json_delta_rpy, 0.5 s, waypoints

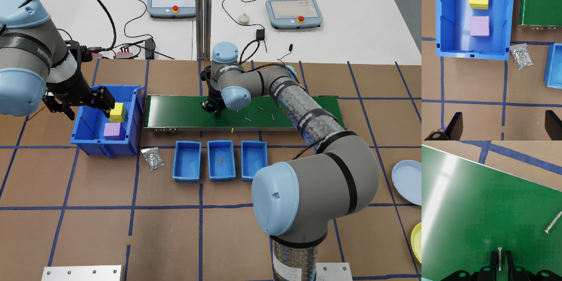R 663 -71 16, 0 0 -100, 32 -95 0, 13. L 461 277 306, 1 -1 -100, 6 -100 1, 88. Camera 77 -17 915, 46 -3 -89, -1 -100 2

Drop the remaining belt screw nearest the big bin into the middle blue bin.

{"right": {"position": {"x": -0.9, "y": 0.0, "z": -2.9}, "rotation": {"roll": 0.0, "pitch": 0.1, "yaw": -0.1}, "grip": 0.13}}
